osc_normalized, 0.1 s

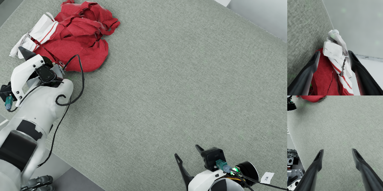R 266 -27 116, 42 72 -56, 80 -58 -14, 40. L 275 399 46, 25 86 -45, 32 37 87, 40. Camera 159 12 812, 22 13 -97, 51 -86 0

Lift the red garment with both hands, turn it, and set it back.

[0.000, 0.000, 0.000, 0.000, 0.000, 0.000, -0.99, -0.023, -0.087, 0.020, 0.000, 0.000, 0.000, -0.99]
